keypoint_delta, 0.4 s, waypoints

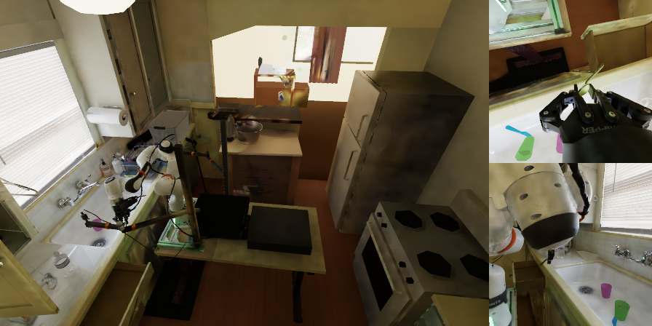R -843 1331 1159, 11 96 -25, -34 -20 -92, 28. Camera 1427, 0 57 82, 100 0 0

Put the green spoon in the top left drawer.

R561589359467490447491495497
